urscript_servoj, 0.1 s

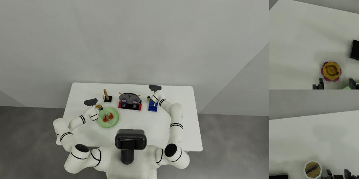R joints 66 94 -150 -43 67 49 53, 512 -213 58, 37 -7 -93, -19 -98 0, 30. L joints -39 -84 143 84 -30 -58 -81, 432 282 61, 48 12 -87, 26 -97 0, 55. Camera -86 -41 1330, 49 0 -87, -2 -100 -1
servoj([1.1516, 1.6421, -2.6222, -0.7501, 1.1688, 0.8576, 0.9287]) # right
rq_move(125) # right
servoj([-0.6831, -1.4699, 2.4922, 1.4676, -0.5204, -1.0043, -1.4126]) # left
rq_move(21) # left

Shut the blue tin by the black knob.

servoj([1.1499, 1.6433, -2.6219, -0.7481, 1.1701, 0.8571, 0.9259]) # right
rq_move(121) # right
rq_move(19) # left
